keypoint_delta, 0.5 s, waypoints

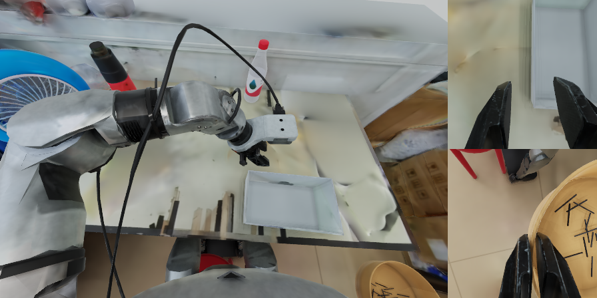R 359 413 -193, -30 93 20, 25 -12 96, 4. L 109 318 153, 63 77 -5, -7 0 -100, 33. Camera 473, 4 88 47, 100 -4 0

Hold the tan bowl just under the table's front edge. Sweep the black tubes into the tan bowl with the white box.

R500500498503500505501501496 L502491500506494496507494505
